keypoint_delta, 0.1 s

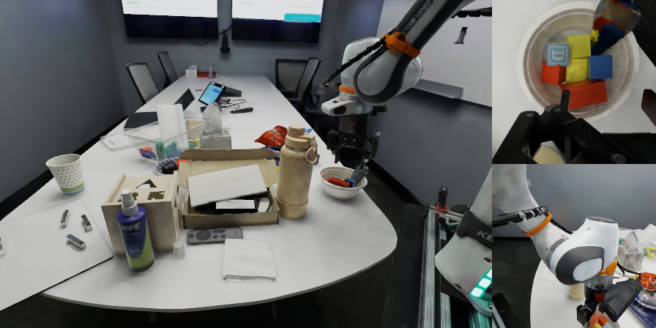R 327 329 679, 12 99 1, 76 -8 -65, 74. Camera 447, 1 44 90, 100 -2 0

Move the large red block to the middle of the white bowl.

R499510500478498500492506502
